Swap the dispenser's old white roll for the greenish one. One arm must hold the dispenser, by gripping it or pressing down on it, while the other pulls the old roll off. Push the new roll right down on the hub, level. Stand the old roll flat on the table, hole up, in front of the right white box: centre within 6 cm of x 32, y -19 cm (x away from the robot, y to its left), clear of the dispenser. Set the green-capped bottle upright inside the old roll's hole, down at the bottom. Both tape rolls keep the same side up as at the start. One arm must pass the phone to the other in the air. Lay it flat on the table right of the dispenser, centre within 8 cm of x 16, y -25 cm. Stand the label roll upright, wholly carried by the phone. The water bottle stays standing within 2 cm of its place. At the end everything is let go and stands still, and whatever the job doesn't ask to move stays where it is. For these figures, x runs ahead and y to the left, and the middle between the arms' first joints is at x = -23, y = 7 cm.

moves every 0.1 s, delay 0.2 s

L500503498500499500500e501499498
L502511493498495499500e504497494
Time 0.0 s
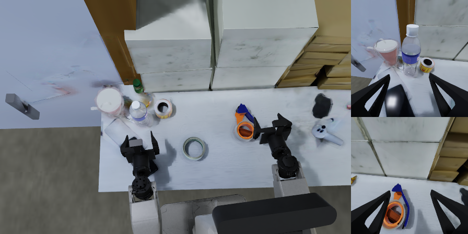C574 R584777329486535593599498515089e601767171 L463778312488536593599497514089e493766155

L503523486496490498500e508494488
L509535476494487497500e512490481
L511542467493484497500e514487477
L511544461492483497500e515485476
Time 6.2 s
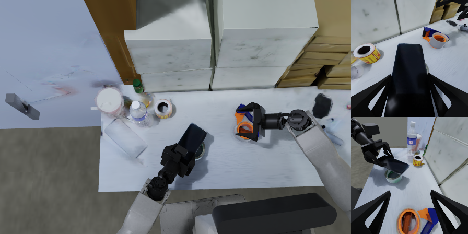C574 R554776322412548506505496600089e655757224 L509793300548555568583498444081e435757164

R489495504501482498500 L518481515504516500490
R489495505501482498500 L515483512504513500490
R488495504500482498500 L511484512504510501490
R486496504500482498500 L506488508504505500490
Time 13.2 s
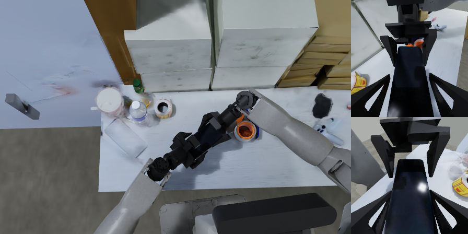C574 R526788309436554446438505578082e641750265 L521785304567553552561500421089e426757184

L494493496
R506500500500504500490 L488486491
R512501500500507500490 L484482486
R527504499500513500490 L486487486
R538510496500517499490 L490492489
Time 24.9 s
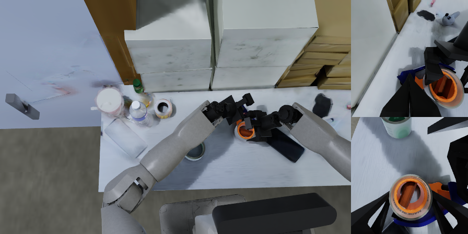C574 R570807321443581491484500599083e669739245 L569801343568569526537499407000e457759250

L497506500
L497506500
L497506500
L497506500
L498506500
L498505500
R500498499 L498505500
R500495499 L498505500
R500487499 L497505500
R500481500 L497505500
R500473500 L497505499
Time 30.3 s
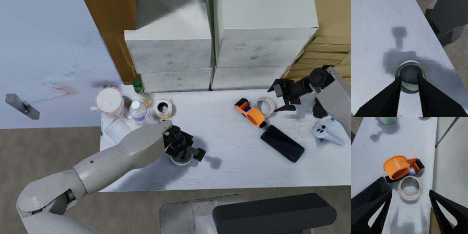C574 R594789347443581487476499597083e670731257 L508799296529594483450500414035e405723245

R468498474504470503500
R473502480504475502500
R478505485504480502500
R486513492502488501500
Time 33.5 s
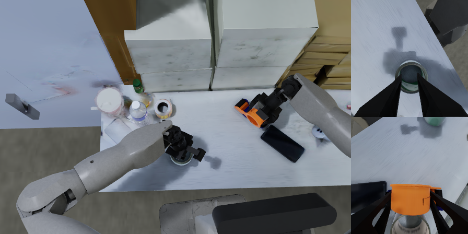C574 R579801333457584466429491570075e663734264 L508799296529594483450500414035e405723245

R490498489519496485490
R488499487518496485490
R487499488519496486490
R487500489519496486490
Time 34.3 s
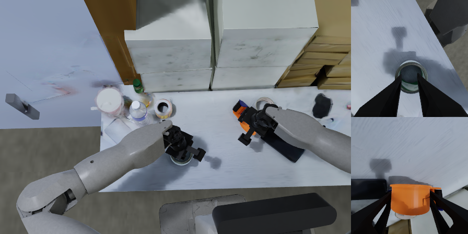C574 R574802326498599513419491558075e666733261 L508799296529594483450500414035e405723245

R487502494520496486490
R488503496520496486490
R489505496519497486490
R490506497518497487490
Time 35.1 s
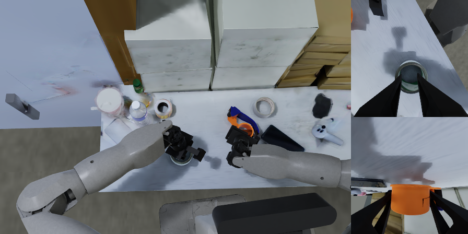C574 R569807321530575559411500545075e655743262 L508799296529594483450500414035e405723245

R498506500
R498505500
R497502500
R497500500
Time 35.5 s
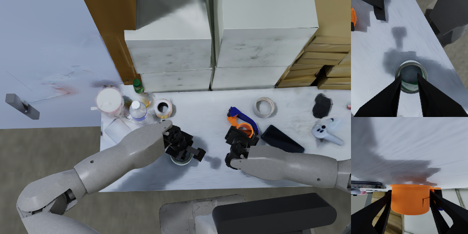C574 R570810322532573561411500546075e654744262 L508799296529594483450500414035e405723245

R496499501
R497499501
R497499501
hold
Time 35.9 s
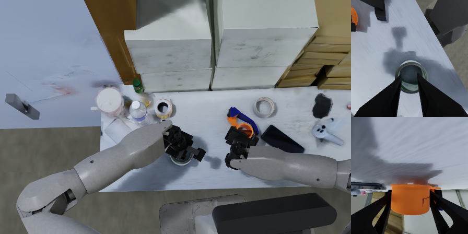C574 R570811322532573561411500546075e654744262 L508799296529594483450500414035e405723245

hold
hold
hold
hold
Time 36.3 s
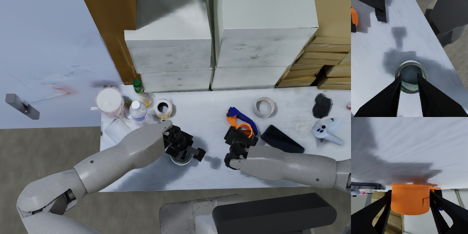C574 R569810322531572561411500546075e653744262 L508799296529594483450500414035e405723245

R500501500
hold
R500502499
R500503499
R500502500500500500514
R500501500500500499510
R500501499499500500509
R500502498
R502501499
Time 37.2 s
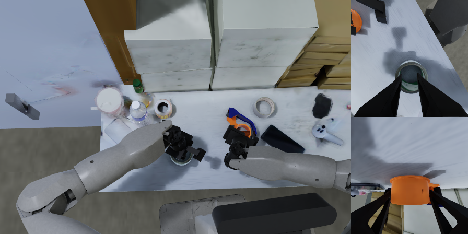C574 R569810322531572562411499545083e653744262 L508799296529594483450500414035e405723245

hold
R500496499 L496499498
R499491498 L491498496
R498481496 L480494492
R498473496 L469493490
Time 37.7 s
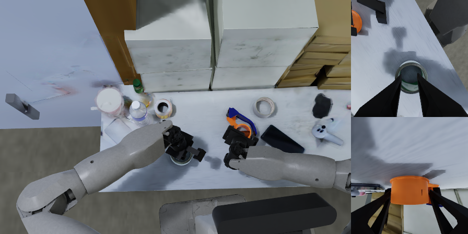C574 R568810322531572562411499546083e653744262 L509798296530594483449500414035e405722244

R499467497 L466493490
R500464498500501501500e506496499 L469495490
R507472504495505507507e511493496 L482501492
R513482508490509513507 L492507494
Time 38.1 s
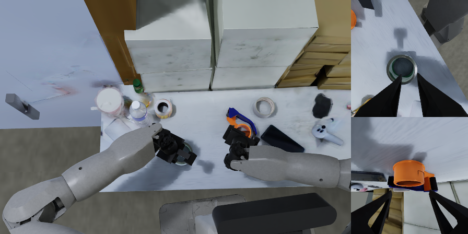C574 R567799320531573561411499546083e655742263 L499796292529594483449500414035e399718239

R522492512487512516500 L499511495
R525493516487514518500 L503512496
R525495516487515519500 L502509497
R525497515486515518500 L501505498
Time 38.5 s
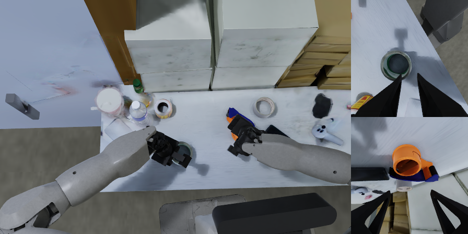C574 R570792324522586546419489558089e660738262 L496797290530594483450500414035e397716235

R526499514485515518500 L500502499
R526497515485514519500
R527499517485515519500e517486490 L499502500
R529503517484516520500
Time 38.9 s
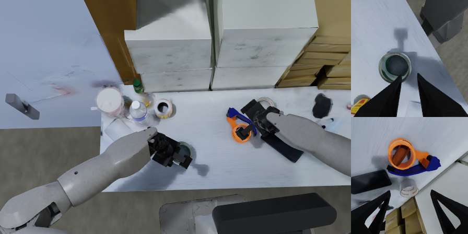C574 R578789331502597525438481576089e667733259 L496798290530594483449500414035e397717235

R530504520483517521500
R530507520483517522500
R529509520483517522500
R528509518483516522500
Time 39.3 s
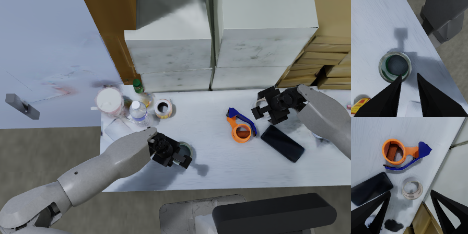C574 R587787340474596505462485591089e672730255 L496798290530594483450500414035e397717235

R522508514486512517500
R514506510490509512500
R503503503495504506500
R499503499498501502500
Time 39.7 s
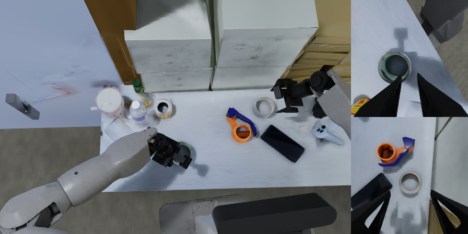C574 R598789348449586495485497599089e672731253 L496799290530594483449500414035e397717235

R498501498
hold
R499501498
hold
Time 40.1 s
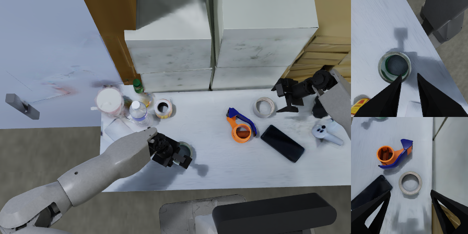C574 R598789348446584493488500599089e671732253 L496799290530594483449500414035e397717235

L501503499
L501507499
L503513497
L504517496
L506517496
L506515496
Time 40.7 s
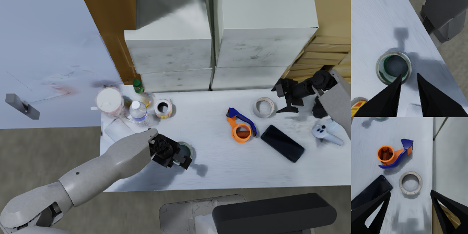C574 R598790348446584493487500599089e671732253 L496802289529594483450500414035e398718235

L505510498
L503507498
L502503500
hold
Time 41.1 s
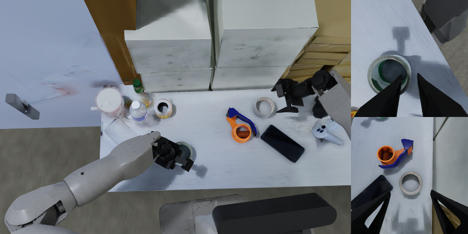C574 R598790348446584493487500599089e671732253 L498807288530594483450500414035e400721236

hold
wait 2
L500500500500500500492
L500500500500500500492
L500500500500500500485
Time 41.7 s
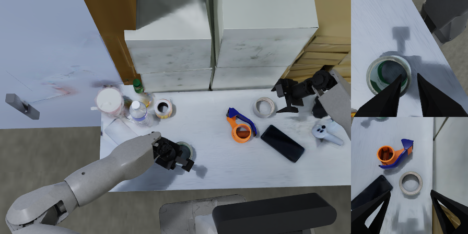C574 R598790348446584493487500599089e671732253 L499808288530594483450500414034e400721236

L500500500500500500485
L500500500500500500486
L500500500500500500490
L500500500500500500492
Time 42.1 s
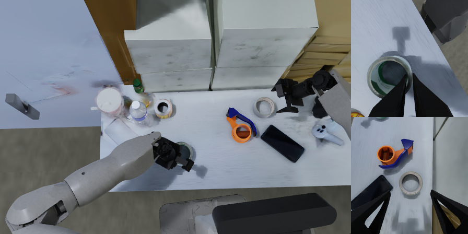C574 R598790348446584493487500599089e671732253 L499808288530594483449500414012e400721236

L500500500500500500492
L500500500500500500495
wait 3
L500496500
L501492500
L510485505
L520481509500500498490
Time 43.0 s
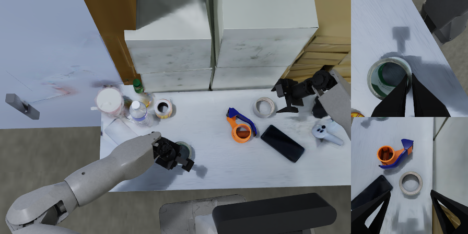C574 R598790348446584493487500599089e671732253 L499808288530594483449500414010e400722236

L537475518500500496490
L549472524500500496490
L556472525499501496490
L557473525499501496490
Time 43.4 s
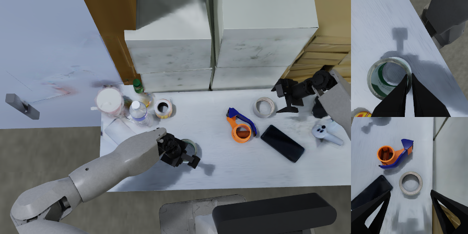C574 R598790348446584493487500599089e671732253 L506802291531593481450499413010e404723241

L556473524499501496490
L554474524499500496490e537515532
L554476524498500494490e539516529
L555480522497500493490
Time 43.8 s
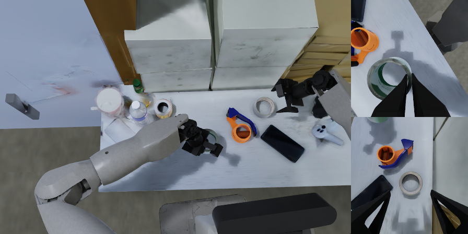C574 R598790348446584493487500599089e671732253 L527793299535591479450499414010e416728255

L554490518495501490490
L554495517493501488490
L543501516494500489490
L533506510495500491490
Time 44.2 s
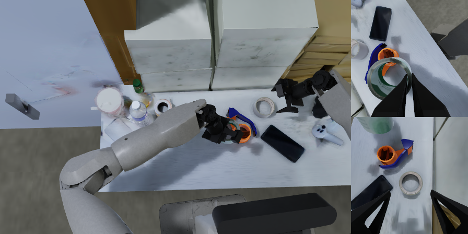C574 R598790348446584493487500599089e671732253 L547786308545586474449500414010e431734265

L518510503497500495490
L508511501498500498490
L502506501
L500502501
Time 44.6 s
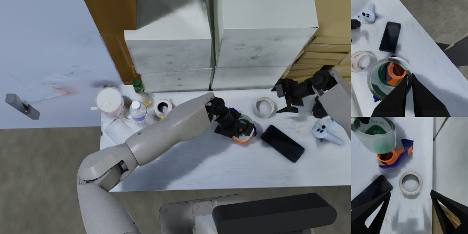C574 R598790348446584493487500599089e671732253 L559789312553579469449500414010e441739267

hold
hold
L500498500
L501498500
L501498500
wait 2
L504501500
L507504501501500499490
L507507500
L507510499
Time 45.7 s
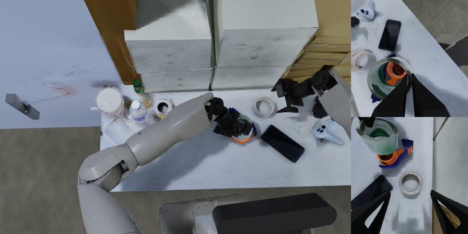C574 R598790348446584493487500599089e671732253 L559790313553579470450500413010e441740267

L503508499
L501504500
L500502499
hold
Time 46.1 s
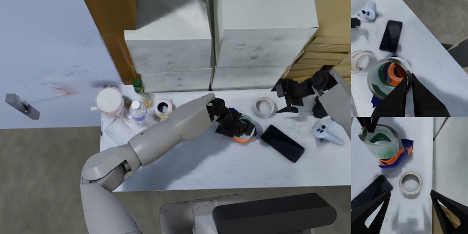C574 R598790348446584493487500599089e671732253 L561792313554579470450501413010e443741267

hold
L500504500
L501507500
L501505499
L501506499
L501507499
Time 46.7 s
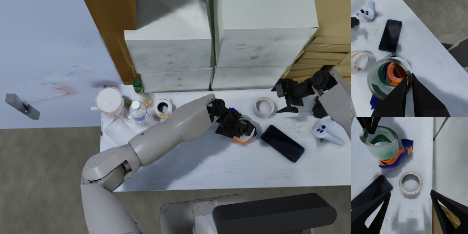C574 R598790348446584493487500599089e671732253 L561794313554579470450501414010e443741267

L502508499
L503508498
L504506498501500501490
L505505497502500503490
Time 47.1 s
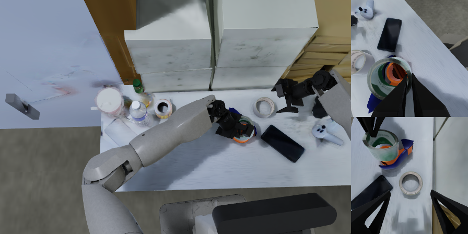C574 R598790348446584493487500599089e671732253 L561796312554579470450501413010e444742266

L506505497503500504490
L506504497503500504490
L505503498503500505490
L504503500504500506490
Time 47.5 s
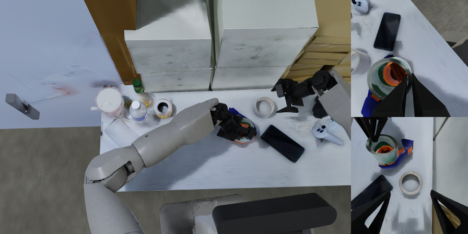C574 R598790348446584493487500599089e671732253 L562800311550582472450501413010e445742267

L504503501505500507490
L504503501505500507490
L503502501504501505490
L502502502503501504490
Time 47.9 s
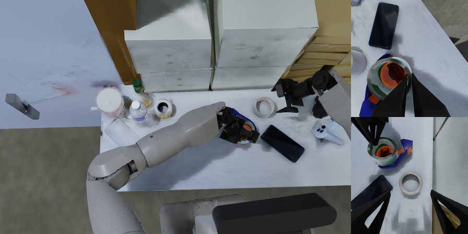C574 R598790348446584493487500599089e671732253 L563802310543587476450501413010e447742268

L501504501503500504490
L501505502503499505490
L501506502503500505490
L501504502502500503490
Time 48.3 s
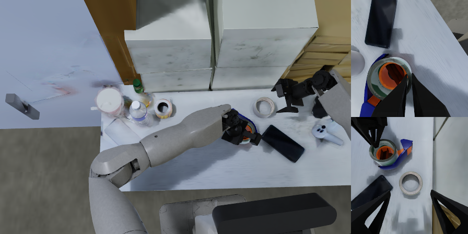C574 R598790348446584493487500599089e671732253 L564804310537591480450501413010e449741270

L501503503502500503490
L499506502502500504490
L499505503503500503490
L499505502
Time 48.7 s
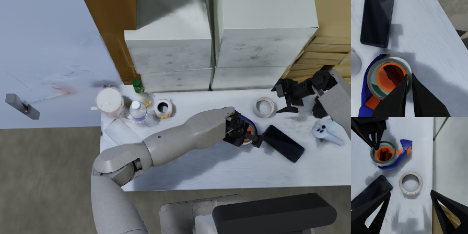C574 R598790348446584493487500599089e671732253 L565806309533593481449501414010e450741271

L498504502
L498503503
L497504503
L497503502
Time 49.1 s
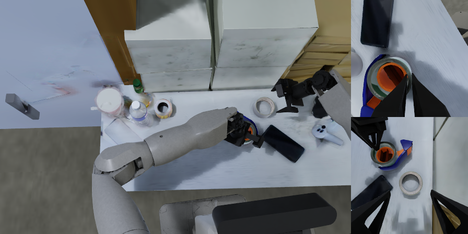C574 R598790348446584493487500599089e671732253 L565806310532593483449502414010e451740272

L497503502
L498503503
L499502502
L499502502
L498502502501499501514
L498502502501499501512
L498500501500500501510
L497499501
L497493500
L498488498
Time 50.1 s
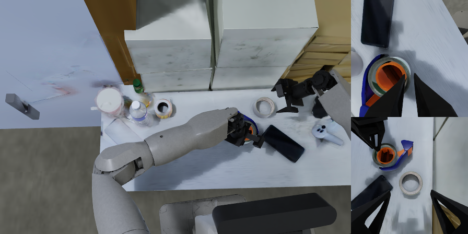C574 R598790348446584493487500599089e671732253 L565806310531594484449502414020e451740272

L499483498
L500481500
L499488500
L499493501
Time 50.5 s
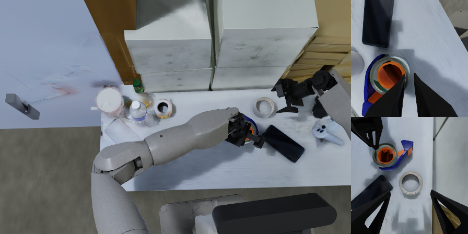C574 R598790348446584493487500599089e671732253 L565803309530594484449502414020e451739273

L500496499
L500497499
L500497499
L500497499
L500498500
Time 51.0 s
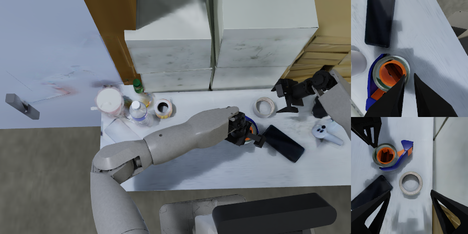C574 R598790348446584493487500599089e671732253 L565802310530594484449502414020e450738273

hold
hold
hold
L498498501501500500521
L496495502501499500521
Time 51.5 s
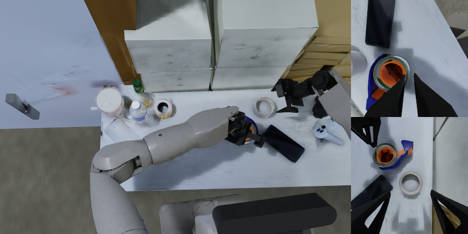C574 R598790348446584493487500599089e671732253 L565801310530594483449501414020e450738273

R493500500500501501493 L489489505501499500512
R487501499500503502493 L483485508
R467502496500508504500 L471478514501498500500
R451503493500512506500 L462473518502497500500
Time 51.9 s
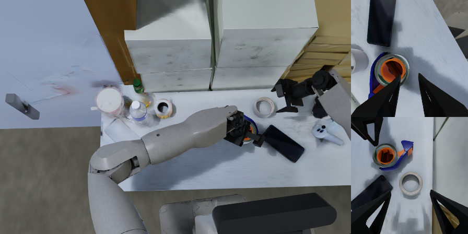C574 R597790348446584494488500599085e671733253 L562798310531594484450502414040e447737273

R437505489500513507500 L451472524503496500500
R431506487500514508500 L444474528504496501500
R431506487500514508500 L441475529504495501500
R432506486500514508500 L441475528503495501500
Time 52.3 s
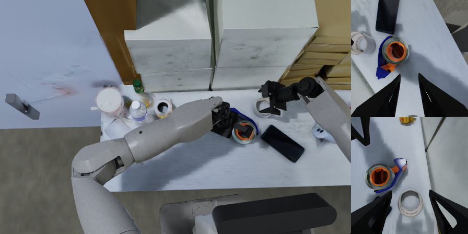C574 R579790347440580506506497600082e665740250 L548788317532594488453504412040e436730272

R437507490500511506500 L442475528503496501500
R438510491500508506500 L442475528503496501500
R438513494500506504500 L442475528504495500500
R438515495500505503500 L442475528504495500500e473484483
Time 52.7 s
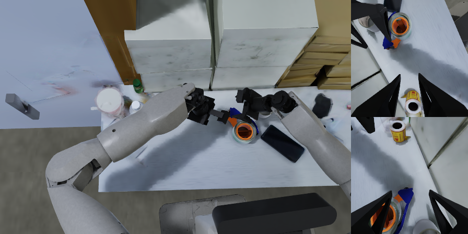C574 R554793343435574517524498597082e652754245 L525778329531595493458508410040e422722267

R438517494499504503500 L441476528503495501500
R440516497500504503500 L442477527503496501500
R441515498500504502500 L443483526504494501500
R441514497500504502500 L443488523504493501500
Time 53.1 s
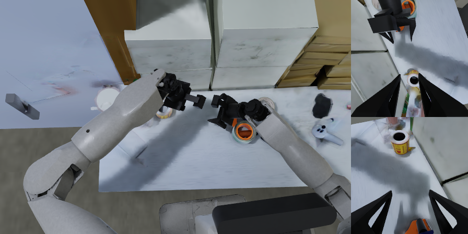C574 R531800340434572522531499595082e635764243 L504767339532595500463513408040e411715261

R441514497500504503500 L447495520505492501500
R443514497500504503500 L452501517506492501500
R450510501 L458504514505492501500
R456505505 L460505512504493501500
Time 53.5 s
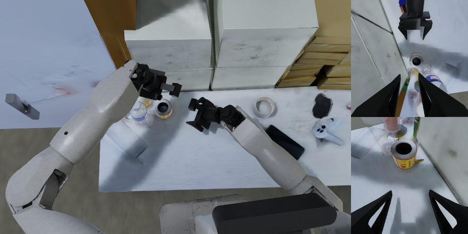C574 R510806339434570526536500593082e617770243 L483762349531595509472519406040e404709255

R470499511 L463509511504493501500e493505484
R482497513 L463512512505493501500e494507484
R492497508 L468521512505493500500
R498500504 L471528510504493501500
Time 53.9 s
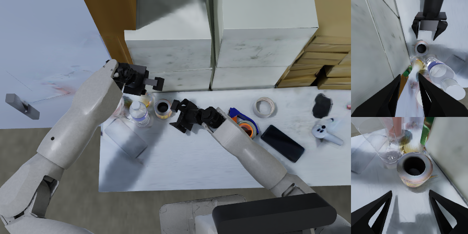C574 R494808339433569526537501593082e604772244 L468761355529594520481526405040e400708249

L473528511504493501500
R501501501 L475525511504493501500
R501502502 L475527512504493501500
L476529512504493501500
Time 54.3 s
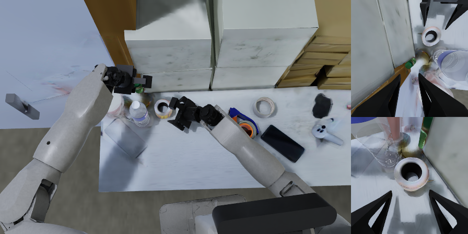C574 R493807341433569526537500593082e602771246 L457769361526592530491533406040e399711245

L488532511502496500500
L502533509500498500500
L513526508
L517519506
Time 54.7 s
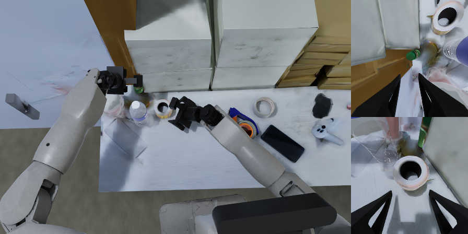C574 R494808341433570527537500593082e602771246 L447779366522591536499538407040e400714244

L511511503
L503506501
L501504499
L500504499
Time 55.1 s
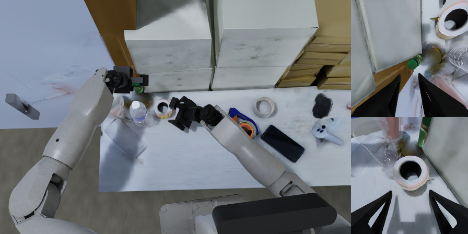C574 R494808341433570527537500593082e602771246 L453784369523590536498538407040e404717248

L500503499
L501503499
hold
hold
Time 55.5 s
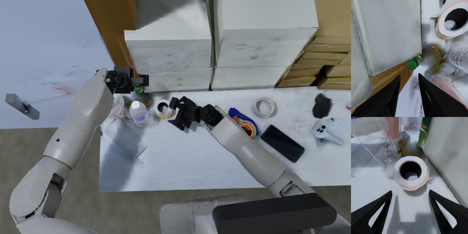C574 R494808341433569527537500593082e602771246 L453785368523590536498538407040e404718248

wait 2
R496499501
R491499503
R482499508
R475497511
R476496509
